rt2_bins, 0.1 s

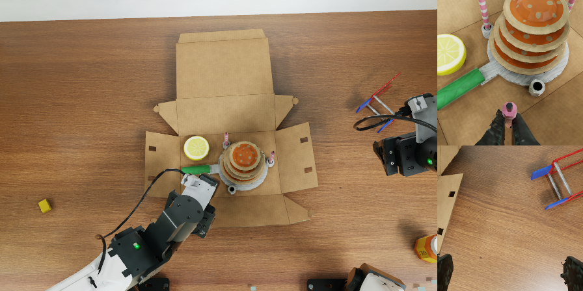R 278 -312 206, 54 16 -83, 26 -96 -2, 82. L 209 66 81, 66 -40 -64, -52 -86 0, 7. Camera 17 12 867, 36 3 -93, 0 -100 -3

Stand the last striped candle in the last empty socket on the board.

0 128 128 128 128 128 128 33 129 124 127 129 128 128 255
